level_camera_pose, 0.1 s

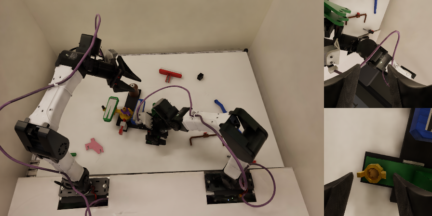R -48 891 374, -66 75 -2, -2 1 100, 66. L -109 623 471, 78 60 18, 52 -78 33, 46. Camera 945, -1 86 51, 100 1 0
R488723343434575498498501600066 L473656368578560518552422533046

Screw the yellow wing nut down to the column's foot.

R487724344430572497495500600067
